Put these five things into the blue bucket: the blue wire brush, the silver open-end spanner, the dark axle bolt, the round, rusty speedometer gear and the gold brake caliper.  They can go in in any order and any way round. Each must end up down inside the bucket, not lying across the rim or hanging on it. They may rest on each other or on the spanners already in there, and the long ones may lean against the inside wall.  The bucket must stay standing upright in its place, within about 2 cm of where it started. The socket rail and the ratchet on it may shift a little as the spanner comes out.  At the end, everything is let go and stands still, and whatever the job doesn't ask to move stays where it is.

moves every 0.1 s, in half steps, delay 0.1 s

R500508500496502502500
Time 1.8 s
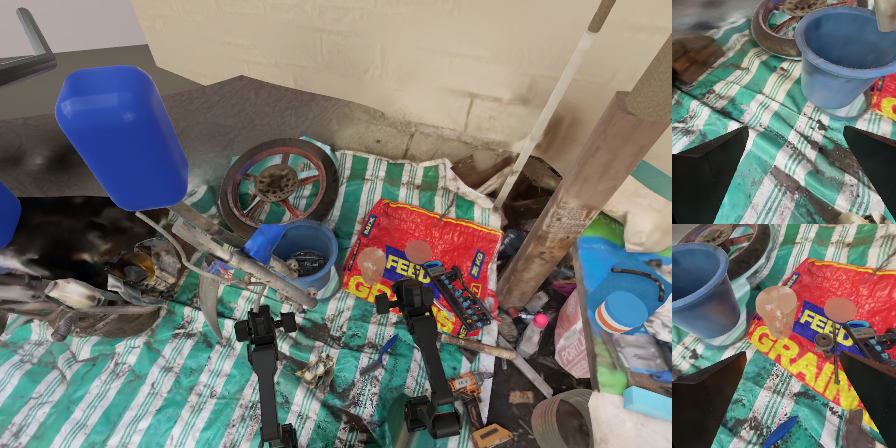C554 R550804405485563576598502518087 L441809384485565574598500520087

R500526500488506507500
R497554501477514513500
R497580498464522517500
R498598492456530519500
R500610483451536520500
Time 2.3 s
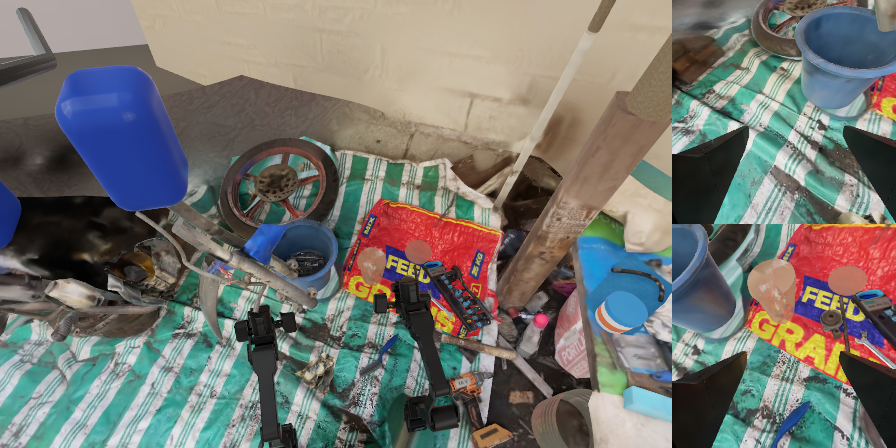C554 R550816405487575565599513506086 L441809384485565574598500520086

R499616473446542519500
R502616465446546516500
R505612457446548512500
R505600450448548506500
R506586448451546501500
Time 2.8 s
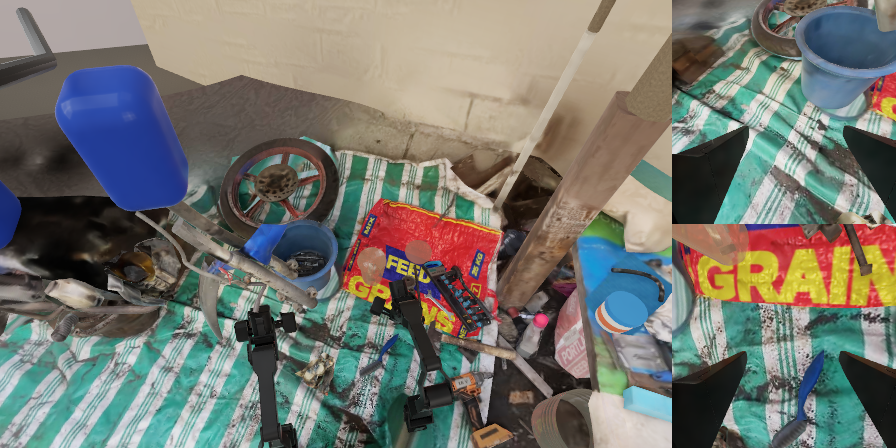C554 R550844396494595529590517461086 L441809384485565574598500520086

R508574450458544498500
R509558455466538494500
R505540465475528495500
R503524478483516496500
R501510491494506498500
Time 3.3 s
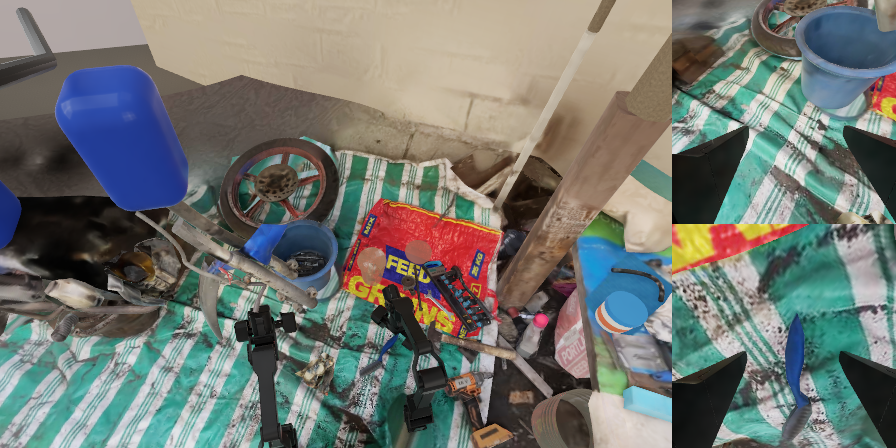C554 R552858385502600500573498432086 L441809384485565574598500520086

hold
hold
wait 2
R502520501
R503558502
R502570501
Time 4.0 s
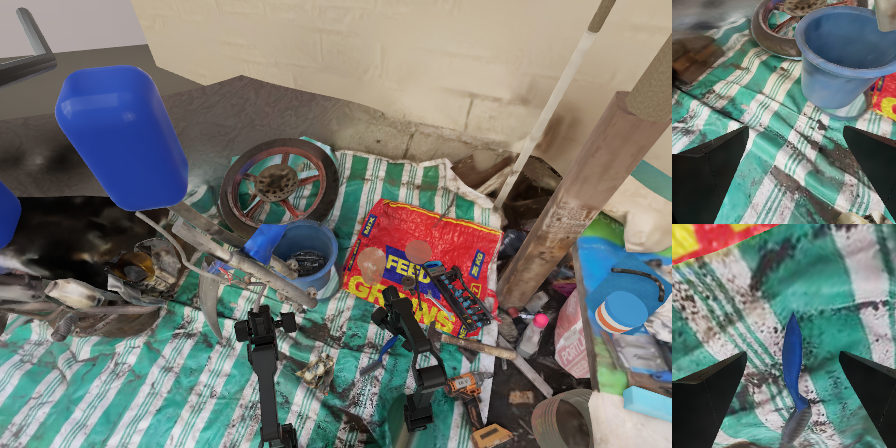C554 R552862385503600498572497431086 L441809384485565574598500520086

R500540500
R499508502
hold
hold
hold
R501502498500498500460
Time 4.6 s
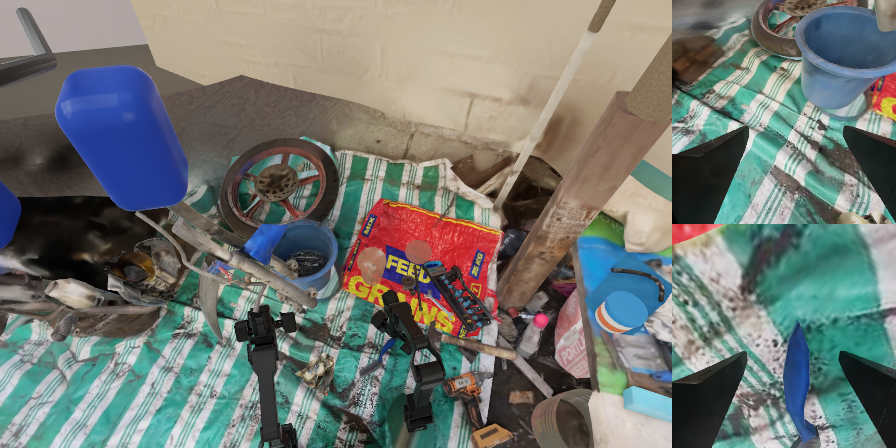C554 R552868385503600499572497431086 L441809384485565574598500520086

R500500500500498500460
R501502498498500499460
R501500498500500500460
R502500501500500500470
R500500500500500500478
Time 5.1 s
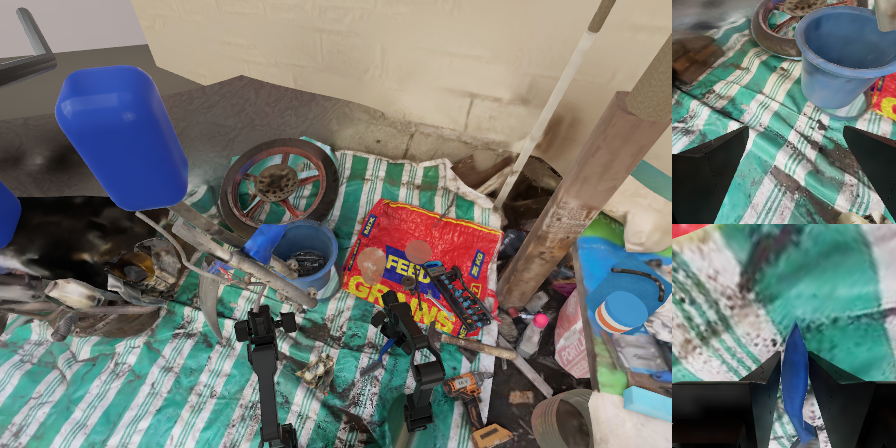C554 R552869385503600498573497431021 L441809384485565574598500520086

R499498502502500501482
R499500502500500500482
R500500500500500500482
R498476503508500503490
R496454507515500506490
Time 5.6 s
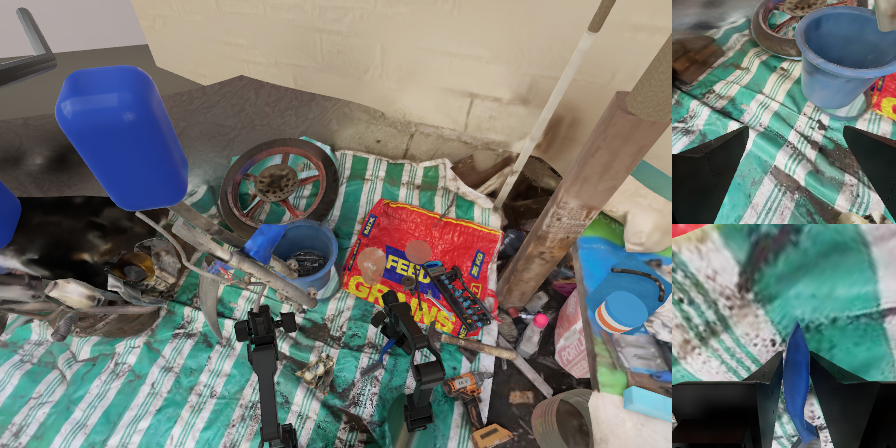C554 R552868385503600498572497431019 L441809384485565574598500520086

R483424522526498508490
R473408533532498510490
R462402549534498511490
R456408555533498512490
R450412563533498512490
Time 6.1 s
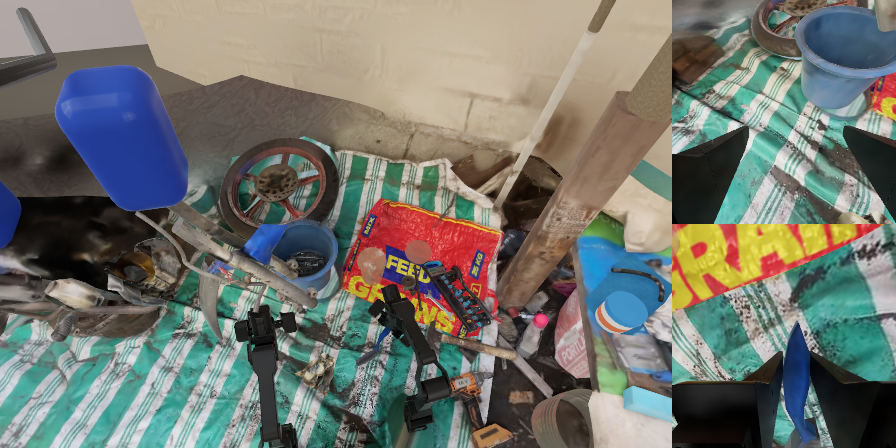C554 R546849393495598522573518434019 L441809384485565574598500520086

R448418566530498513490
R446422570530498513490
R443426570528498512490
R442426572528498512490
R441426573528498512490
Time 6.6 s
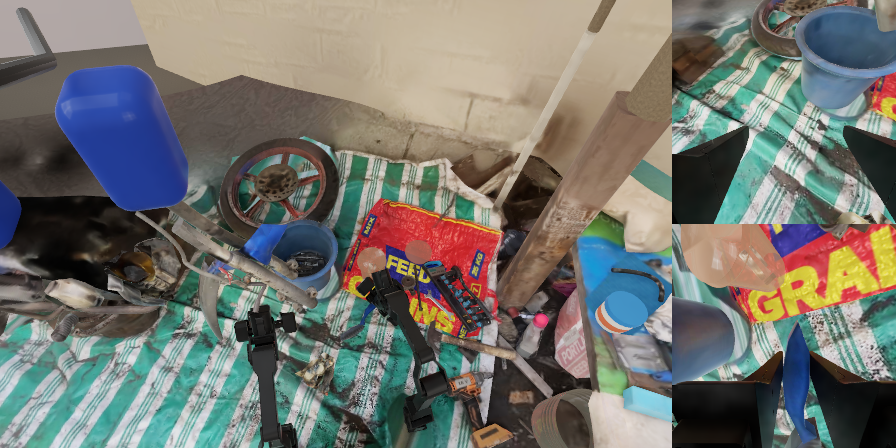C554 R534832408486589543571540442019 L441809384485565574598500520086

R442428575528498512490
R442430575528498512490
R441432573531498511490
R442432575531498511490
R440430575531498511490
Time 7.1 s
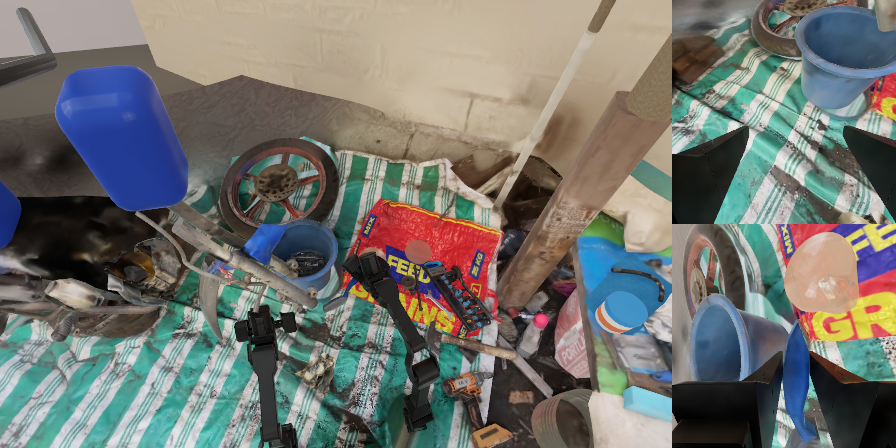C554 R518813429476572565567561458019 L441809384485565574598500520086

R443430577531498511490
R443432577532498510490
R443432577532498510490
R445434574533498508490
R447436571533498508490
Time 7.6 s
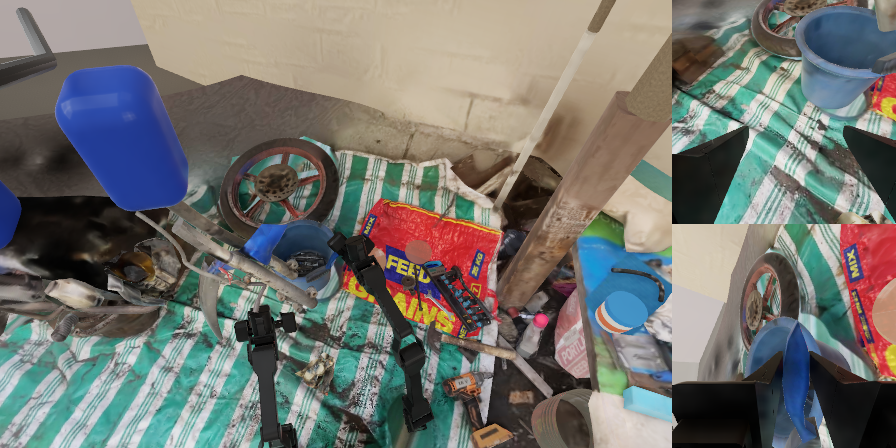C554 R503797449469549581561576478019 L441809384485565574598500520086

R458450556527498506490
R470464540520500506490
R485482519509500504490
R496494507
hold
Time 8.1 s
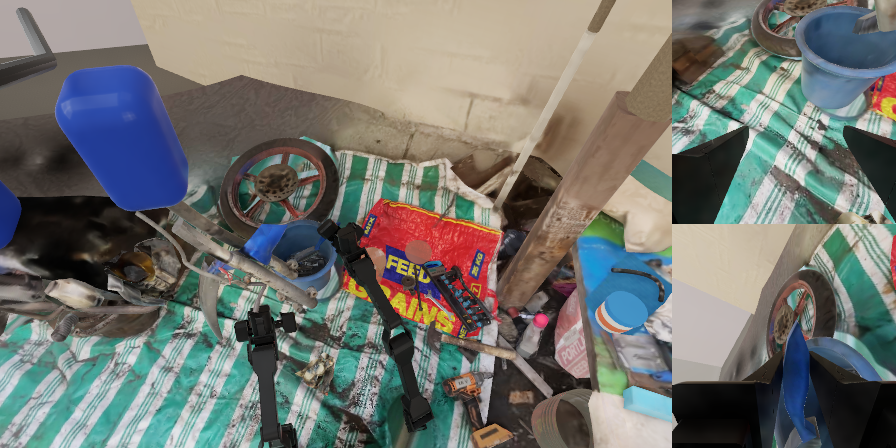C554 R495789460466533588558581492019 L441809384485565574598500520086

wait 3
R497502501501500498490
R493506503503496492490
R487514508507492483490
R478524512510488475490
R471528511513486470490
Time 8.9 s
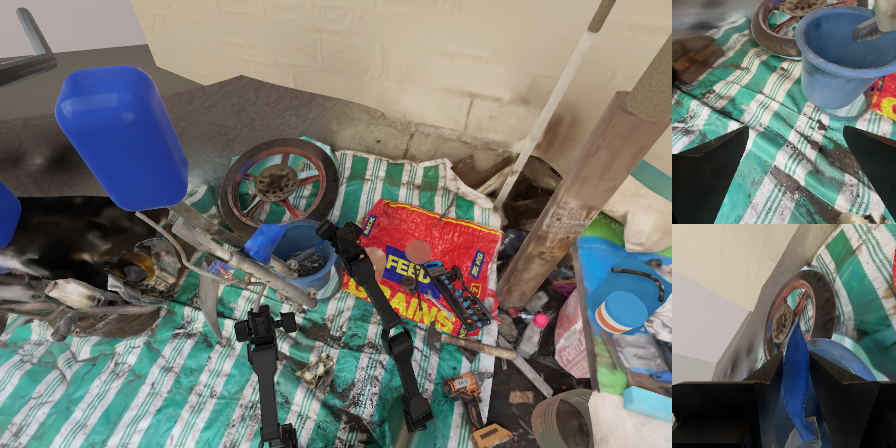C554 R494790460466533588563578495019 L441809384485565574598500520086

R465534513515484464490
R462540513518482459490
R459544514519480455490
R459546514520478453490
R458550513522478452490
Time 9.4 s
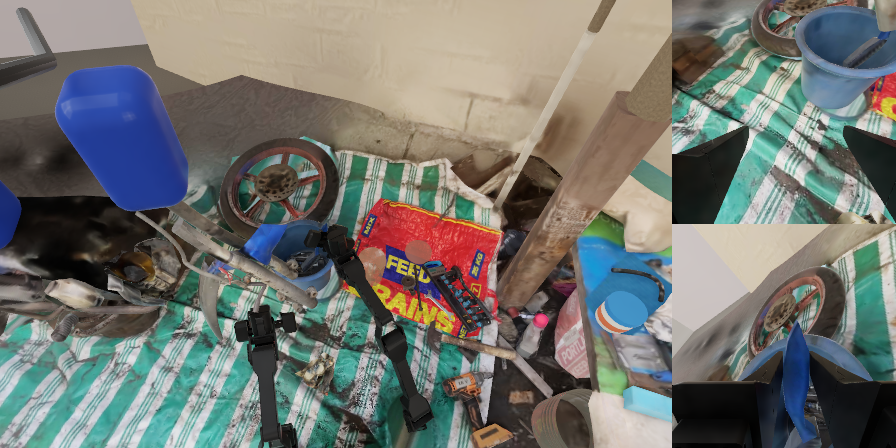C554 R484801464462533586585550518019 L441809384485565574598500520086

R456548511524478454490
R456550509522478452490
R458548508521478454490
R462544506522480457490
R463540504520482463490
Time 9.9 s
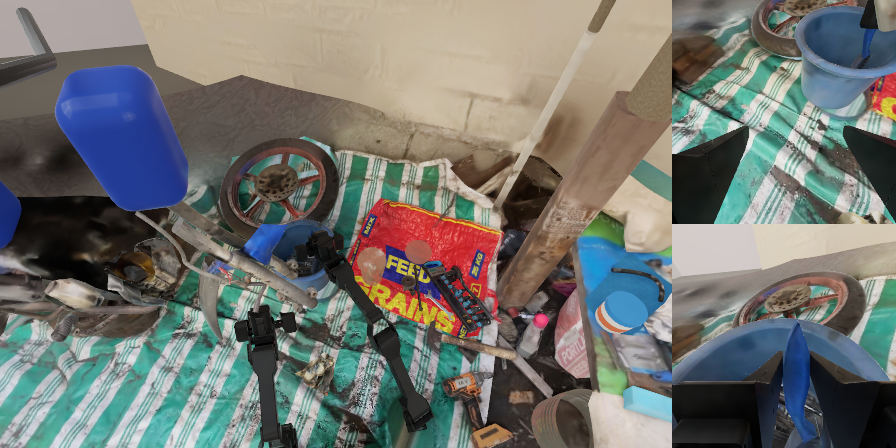C554 R474813466456533584590509543019 L441809384485565574598500520086

R472536503518484466490
R477530502515488474490
R483522500511490481490
R489516502506494487490
R494504501503498495490
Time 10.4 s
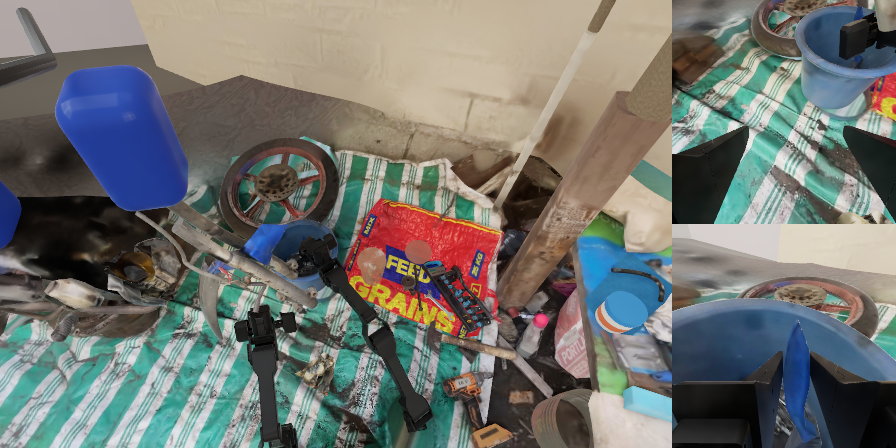C554 R467821466454533582583483553019 L441809384485565574598500520086

hold
hold
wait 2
R500500500500500500524
R500502500500500500524
R500500500500500500522
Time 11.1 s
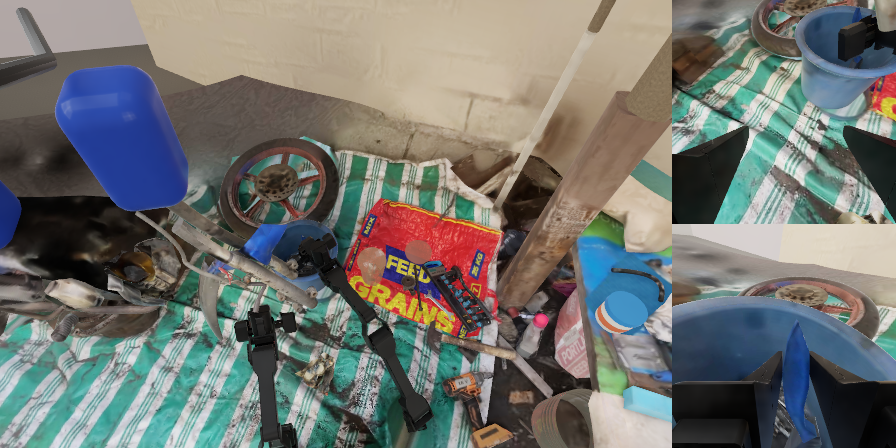C554 R467821466453533582582481554030 L441809384485565574598500520086

hold
hold
hold
hold
hold
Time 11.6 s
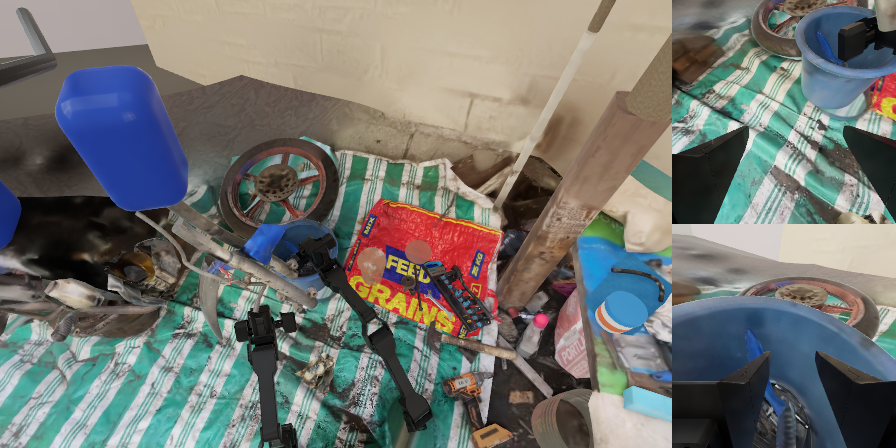C554 R467821466453533582582481554041 L441809384485565574598500520086

R511486491495504504500
R518476481488508507500
R545460473482514512500
R565450469479520517500
R580446464476522518500
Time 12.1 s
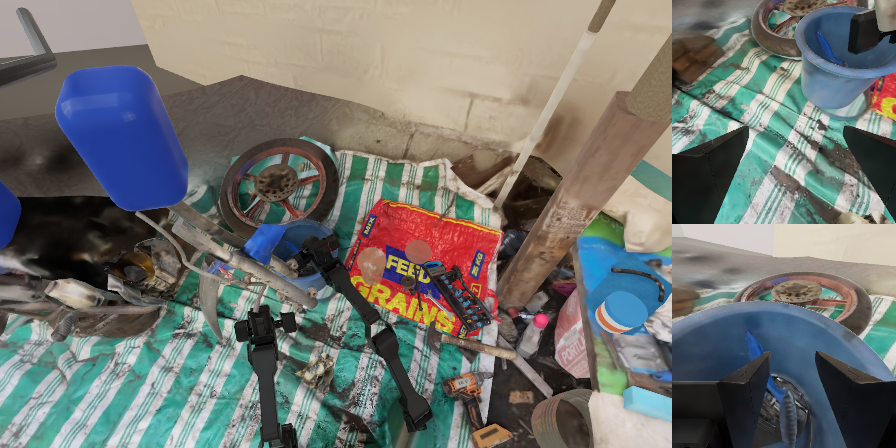C554 R473815462457537582586490549041 L441809384485565574598500520086

R583442462478522519500
R583440455479522517492
R580440453479522517492
R580440450480524518500
R576438448482524519500
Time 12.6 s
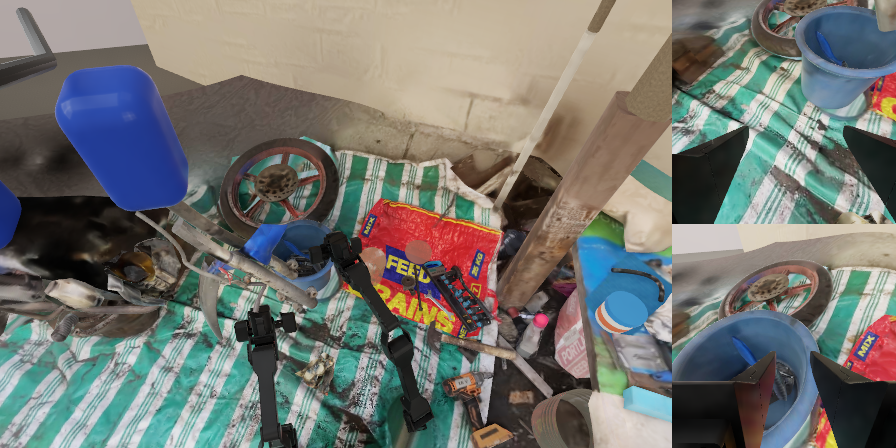C554 R493799452468547582595511530033 L441809384485565574598500520086

R574442448483522518500
R571444449484520516500
R555458462489516512500
R539468471492512509500
R516488487485528540500
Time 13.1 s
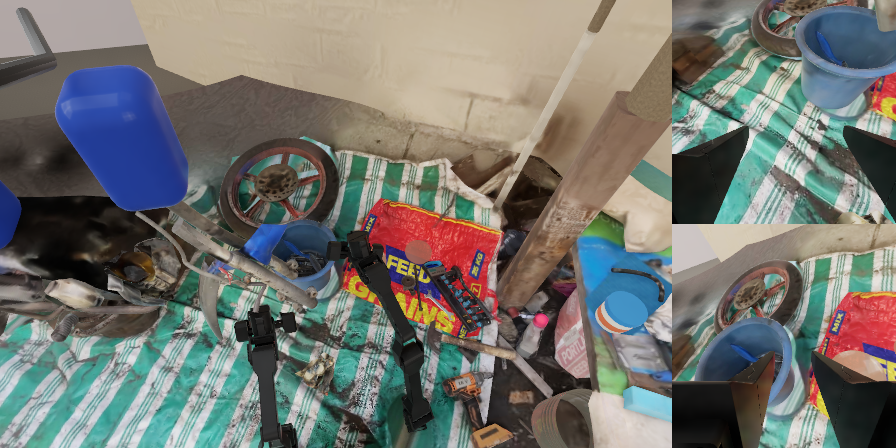C554 R510785441476553581596526511034 L441809384485565574598500520086

R506496494478548575500
R500500500475558591500
R500500500475558591500
R500500500475556591500
R500502500475558591500
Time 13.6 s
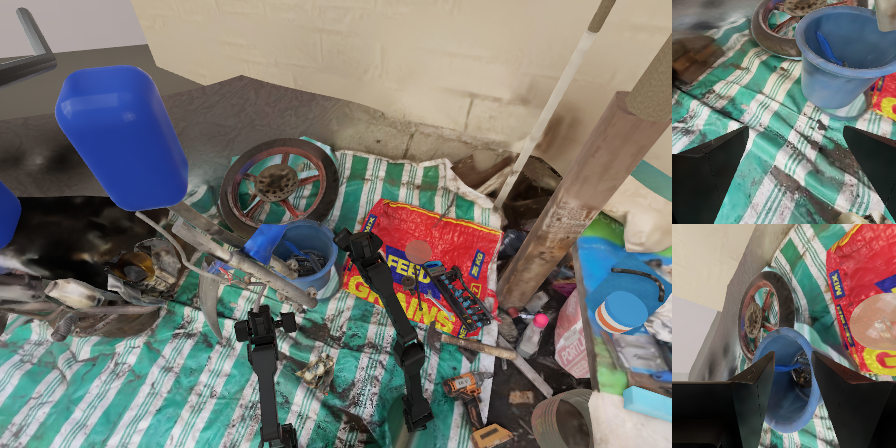C554 R511784440478554581557575465034 L441809384485565574598500520086

R498502499485534555500
R498500499495512518500
hold
hold
hold
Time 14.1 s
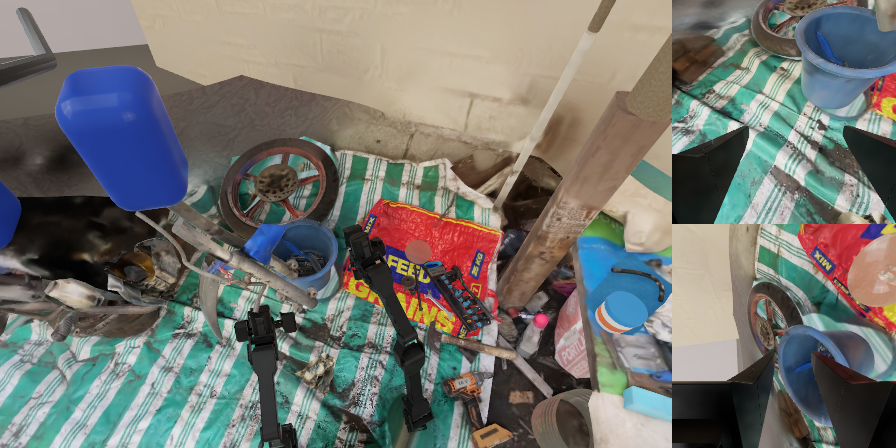C554 R512784439479555581522583449034 L441809384485565574598500520086

hold
R503504502
R514518507495506504500
R528538512486514510500
R545556516478524514500
R561574517472532517500
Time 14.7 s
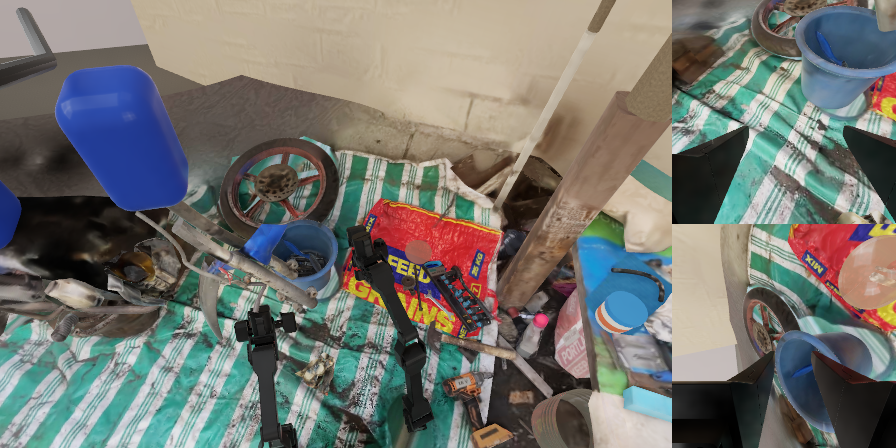C554 R516789441482559579515581443034 L441809384485565574598500520086

R574590516467540521500
R587600510463546526500
R594606503462554528500
R601610493462560528500
R605614484462564528500
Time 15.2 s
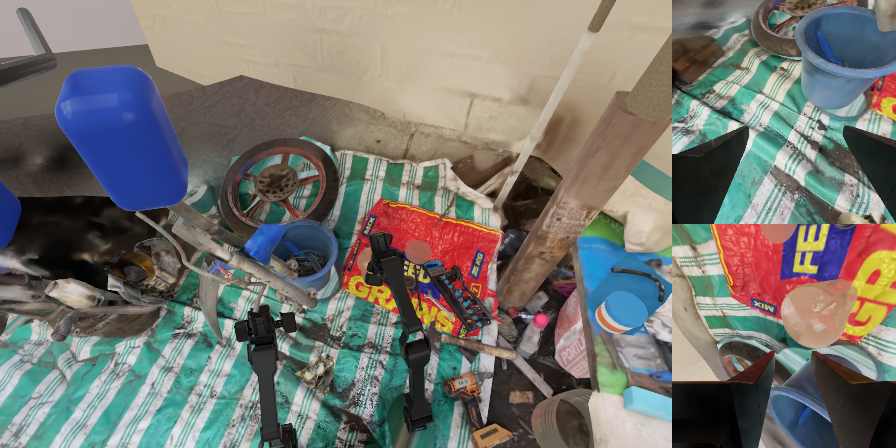C554 R536812443497578562474559424034 L441809384485565574598500520086

R608614472462568528500
R606608461462572528500
R600602452464574524500
R593596445467572521500
R585586439468570519500
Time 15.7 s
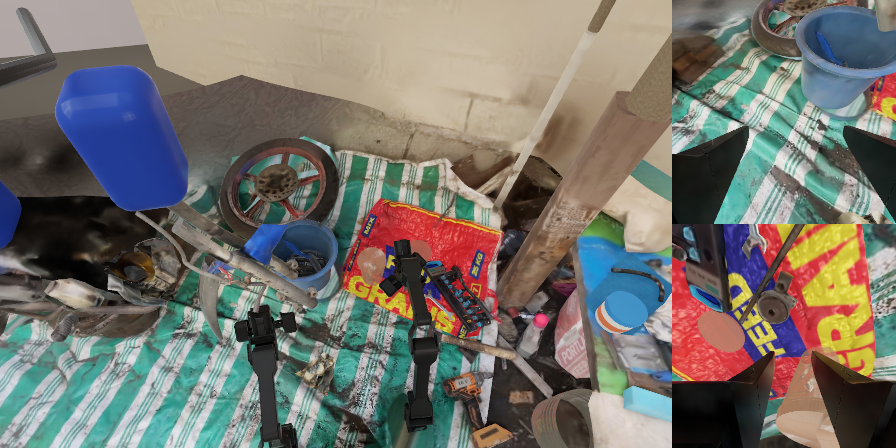C554 R562838433509594532421526444034 L441809384485565574598500520086

R576576438472566517500
R563564439474560514500
R551552443479552510500
R538540451483542508500
R526530465487530505500
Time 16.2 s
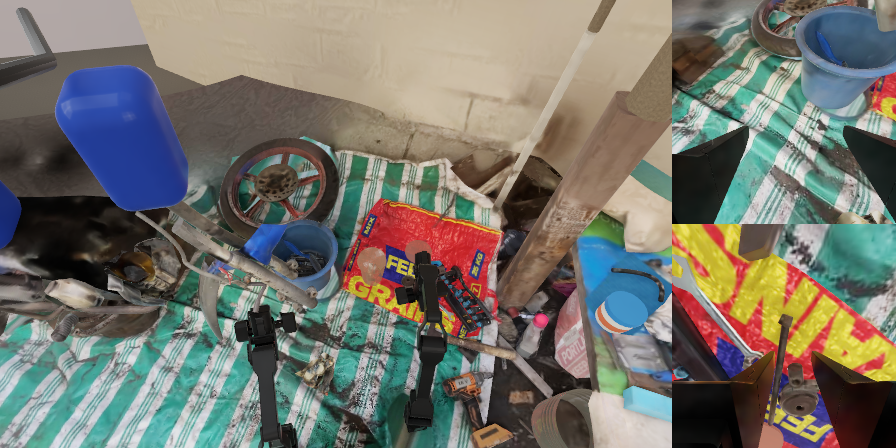C554 R579854418508600505401509488034 L441809384485565574598500520086

R515516478491518503500
R506508492496508502500
hold
hold
hold
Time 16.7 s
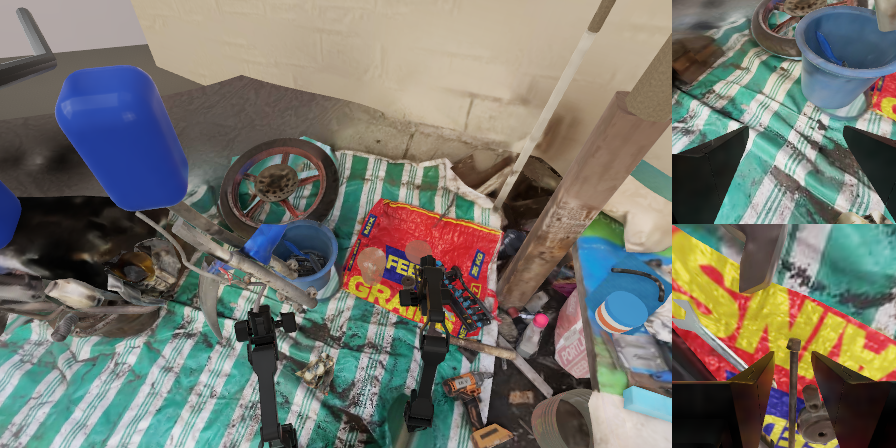C554 R582857415506600499400506499034 L441809384485565574598500520086

hold
R498504499
R498508499
R501508498
R500508500
R498506499
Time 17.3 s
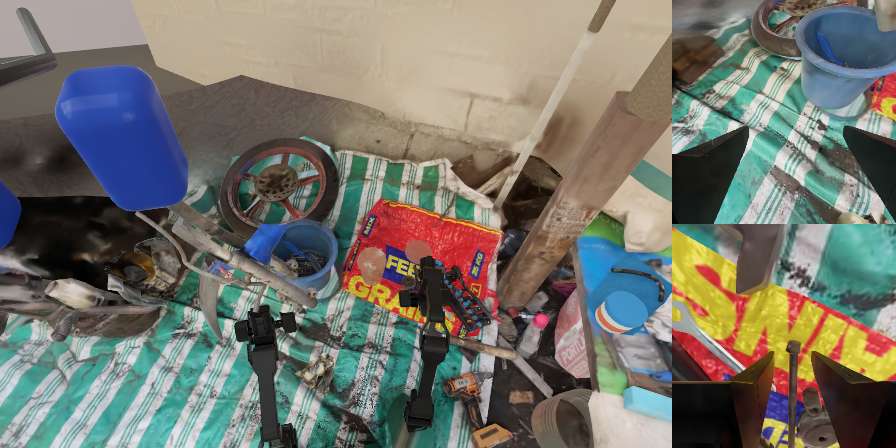C554 R582859414506600499400506499034 L441809384485565574598500520086

R500506500
R500506500
R500508500
R500510500
R500506500
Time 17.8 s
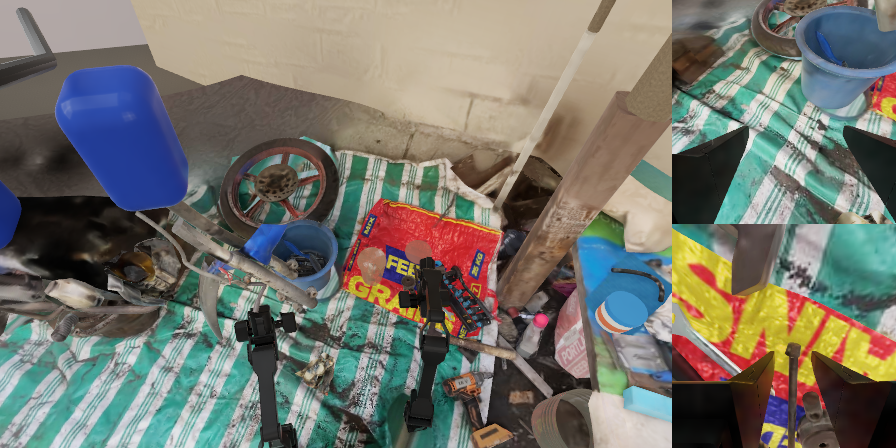C554 R582860414506600499400506499034 L441809384485565574598500520086

R500508500
R498508499
R500508500
R501510498
R500506500
